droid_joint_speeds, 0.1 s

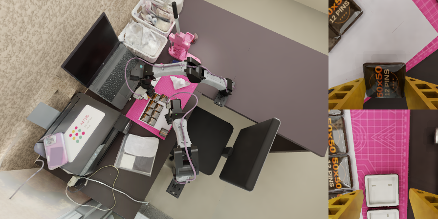R joints 26 145 127 -62 -17 -62, 455 -34 35, 3 34 -94, 100 -1 2, 59. L joints -55 103 64 -36 -3 -16, 216 10 46, 19 -18 -97, -63 -77 2, 48. Camera 145 247 1147, 13 -22 -97, -87 -49 0

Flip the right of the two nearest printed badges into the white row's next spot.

[-0.04, -0.14, 0.09, -0.11, -0.12, 0.06, 0.16, 0.02, -0.31, -0.11, 0.16, 0.04, 0.05, 0.56]
